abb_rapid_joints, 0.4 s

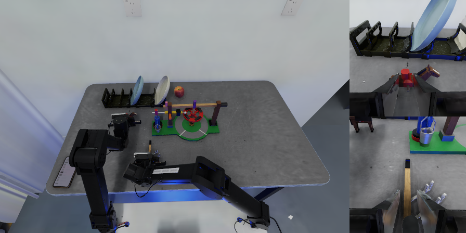R joints 72 140 100 -23 57 56, 301 156 23, 87 -1 -50, -1 -100 1, 26. L joints -3 115 51 45 -9 -2, 522 296 69, 93 10 -34, 10 -99 -1, 22. Camera -106 49 832, 63 -3 -78, -4 -100 1
T_ROB_R: MoveAbsJ [72.0,139.6,100.5,-22.7,56.5,56.4], vmax, fine, tool0;
T_ROB_R: g_MoveTo 26.4;
T_ROB_L: MoveAbsJ [-3.0,114.8,50.7,44.9,-9.4,-1.5], vmax, fine, tool0;
T_ROB_L: g_MoveTo 21.8;

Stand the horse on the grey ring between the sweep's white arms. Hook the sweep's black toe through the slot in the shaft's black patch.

T_ROB_R: MoveAbsJ [70.5,140.7,100.8,-19.6,55.0,54.3], vmax, fine, tool0;
T_ROB_R: g_MoveTo 25.2;
T_ROB_L: MoveAbsJ [-2.6,117.3,53.5,44.4,-9.1,-1.4], vmax, fine, tool0;
T_ROB_L: g_MoveTo 21.3;
